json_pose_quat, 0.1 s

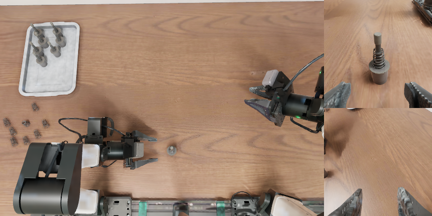R 287 -184 212, 40 76 -50, 88 -48 -2, 36. L 173 86 53, 6 -96 -27, -100 -4 -6, 52. Camera 28 39 888, 32 2 -95, 0 -100 -2
{"right": {"position": [0.287, -0.184, 0.212], "rotation": [0.263, -0.749, -0.437, -0.423], "gripper": 0.036}, "left": {"position": [0.173, 0.086, 0.053], "rotation": [0.400, 0.562, -0.564, 0.453], "gripper": 0.052}}

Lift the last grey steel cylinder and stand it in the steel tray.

{"left": {"position": [0.180, 0.078, 0.053], "rotation": [0.417, 0.567, -0.560, 0.436]}}
